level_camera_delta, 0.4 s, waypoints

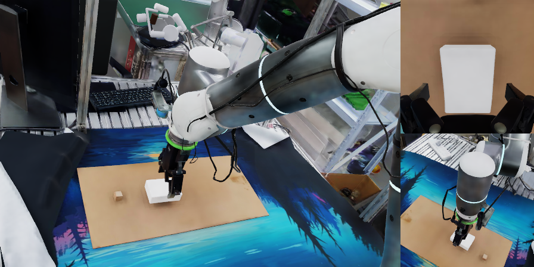R 114 750 718, 0 100 1, -36 -1 93, 94. Camera 812, 17 58 79, 96 -29 0

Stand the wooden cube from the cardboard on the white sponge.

R462501492499549500501
